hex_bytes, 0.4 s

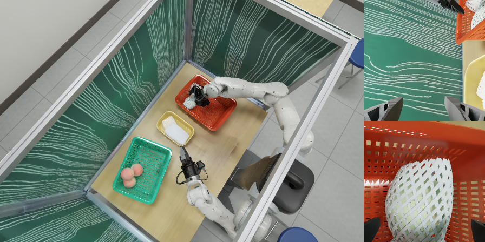R 90 1186 456, -41 91 4, -70 -35 63, 79. L 6 1038 113, -30 18 94, 32 94 -8, 37. Camera 1296, 0 97 25, 100 -1 0

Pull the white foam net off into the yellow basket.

7E87F99F97EB8457F90028008008008008008008DC
